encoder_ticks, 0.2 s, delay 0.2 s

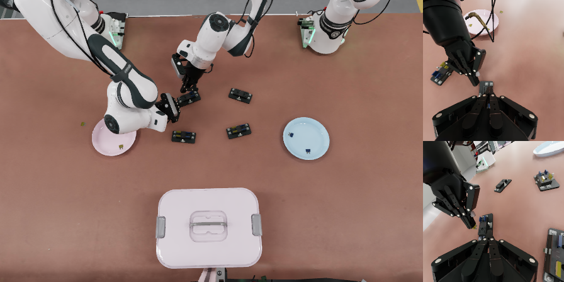R joints 5 35 27 -121 43 129 -110, 337 -130 36, -55 53 -64, 83 38 -41, 0. L joints -86 37 14 -113 -52 174 41, 280 -118 63, 17 -44 -88, -92 -39 2, 3. Camera 869 28 1034, -35 -3 -94, -1 100 -2
2103,2449,2352,668,2537,3513,797,0,1071,2466,2210,758,1456,4027,2513,3

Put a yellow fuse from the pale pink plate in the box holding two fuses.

2109,2441,2346,656,2531,3517,813,0,1054,2486,2232,776,1480,4018,2487,0
